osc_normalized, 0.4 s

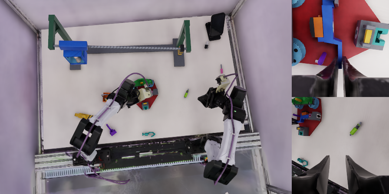R 239 -289 183, 62 49 -61, 18 -85 -49, 29. L 285 41 33, 10 -55 -83, -98 -21 1, 6. Camera 40 21 1391, 19 -3 -98, -10 -99 1

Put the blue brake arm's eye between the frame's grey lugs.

[0.000, 0.000, 0.000, 0.000, 0.000, 0.000, 0.34, -0.007, 0.009, -0.003, 0.000, 0.000, 0.000, 1.00]
